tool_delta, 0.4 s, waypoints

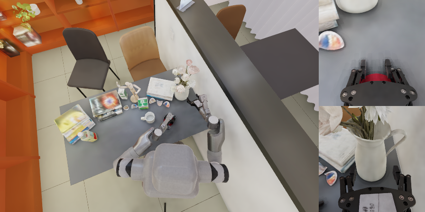R 254 932 403, -35 36 87, 93 -1 37, 70. L 109 1110 305, 51 48 71, 81 0 -58, 37. Camera 1124, 0 94 34, 100 0 0

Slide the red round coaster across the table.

L484499481500498500501
